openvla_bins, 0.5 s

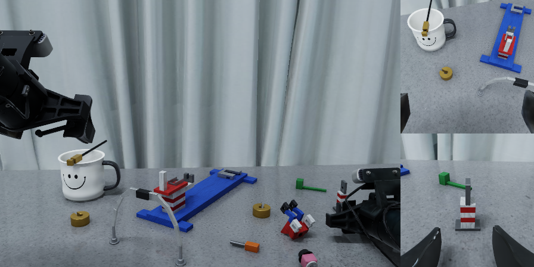R 285 137 789, -12 -6 99, 99 -3 12, 45. L -202 -4 580, 17 39 91, 98 5 -20, 100. Camera 369, 0 -96 -27

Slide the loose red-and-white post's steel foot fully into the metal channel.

128 129 128 128 128 127 113 128 128 128 128 128 128 255
